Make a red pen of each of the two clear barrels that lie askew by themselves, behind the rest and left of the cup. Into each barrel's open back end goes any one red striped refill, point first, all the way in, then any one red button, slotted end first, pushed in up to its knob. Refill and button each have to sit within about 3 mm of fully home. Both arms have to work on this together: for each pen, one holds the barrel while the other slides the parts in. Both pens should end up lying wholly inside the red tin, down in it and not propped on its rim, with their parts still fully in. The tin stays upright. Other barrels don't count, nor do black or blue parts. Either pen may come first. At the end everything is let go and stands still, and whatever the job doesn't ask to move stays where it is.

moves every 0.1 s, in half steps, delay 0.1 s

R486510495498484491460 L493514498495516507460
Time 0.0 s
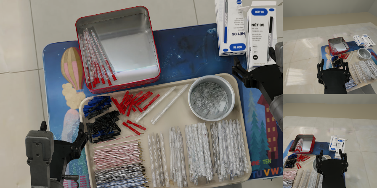C581 R558748312478559577596501527071e587696182 L458745274506557582600495496071e444676148

R474518490496466485460 L486530495489532511460
R465524487494454479460 L475540494485544517460
R462528484495450474476 L472544497484548518461
R458528485496446475488 L469544496485550520473
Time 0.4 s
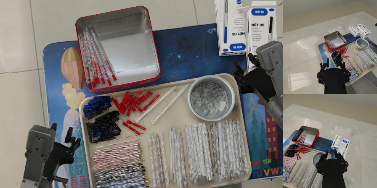C581 R551752308465566566583489554021e598695189 L456753272523566571595502467011e431675154

R458528485496446475500 L469544496485550520489
R462528487495448474500 L469546496485550520500
R460528485495446474500 L472544497485550520500
R461526490496446475500 L472544497484550518500
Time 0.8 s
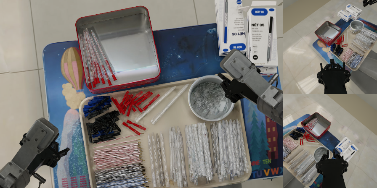C581 R542759304455576547553480583018e611694204 L451763270537577551575507435000e413674168

R461526490496448475500 L470544498484550518500
R461526490496448475500 L469544499485550520500
R459526489496446475500 L470544498485552520500
R461524492496446475500 L473540501487548515500
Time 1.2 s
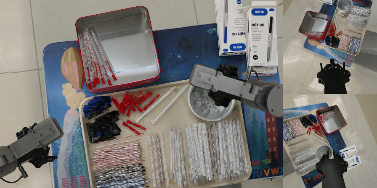C581 R535764300455585528518478596018e615693221 L446771268541587529549505413000e404674182

R461524492496448475500 L475536504488542514500
R459524494496448475500 L481528505490532513500
R455524492496446475500 L488522504492524509500
R457526493497446477500 L495512504498514504500
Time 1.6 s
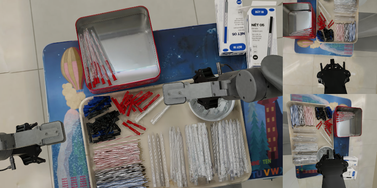C581 R527771296465593508476483596018e610694239 L442778267537592509522500402000e402678193

R457530491497448477500 L499504506
R457546488496448475500
R455558485494448477500e416492584
R463576486495460481500e421494564
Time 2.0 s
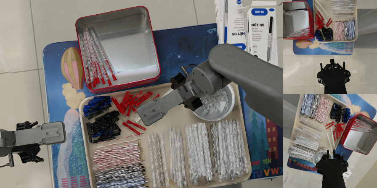C581 R518779292481598493440494579018e597695254 L441779267537593507518500402000e403679196

R478588494499474486500
R488576491499488493500
R497556492
R500530497
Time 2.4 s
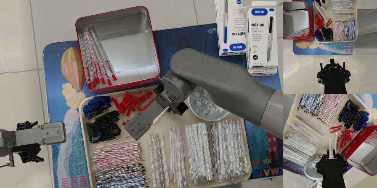C581 R514794291490599490427500569018e585695261 L441779267537593507518500402000e403679196

R502512493
hold
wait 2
R500522497
R500542497500496500500
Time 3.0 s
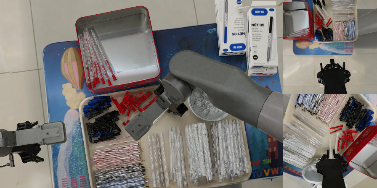C581 R514798291490599490427500569018e583696260 L441779267537593507518500402000e403679196

R501536494
R500520497
R500510500
R502506499
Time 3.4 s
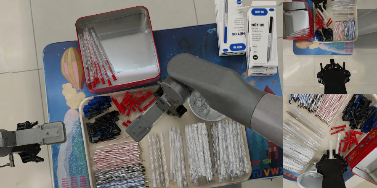C581 R514803290491599490426500567016e580697260 L441779267537593507518500402000e403679196

R502506499
R503506498
R503506498
R503506498
R503506498
R503506498
R503506498
R503506498
R503506498
R503506498
R503506498
R503506498
R503506498
R503506498500500500486 L500500500500500500540
